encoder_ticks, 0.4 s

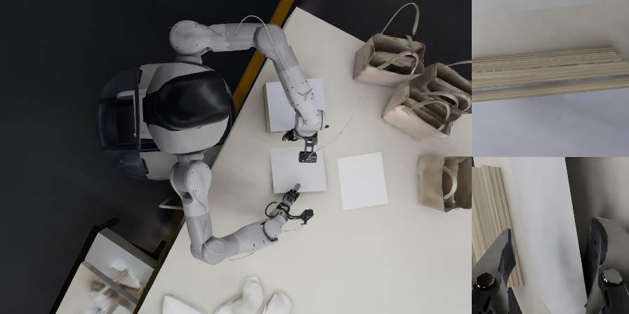R joints -44 -11 7 -85 55 -17 33, 442 -312 40, 55 70 -46, -17 -45 -88, 47. L joints -4 -88 6 -69 -4 -26 -68, 430 -106 192, 0 -26 -96, -100 0 1, 126. Camera 109 -174 2016, 3 0 -100, 100 -1 3
1551,1921,2126,1077,2675,1851,2420,47,2003,1048,2111,1267,1997,1751,1272,126

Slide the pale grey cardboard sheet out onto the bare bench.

1601,1938,2142,1032,2620,2007,2421,64,1993,1043,2126,1269,1985,1747,1285,126
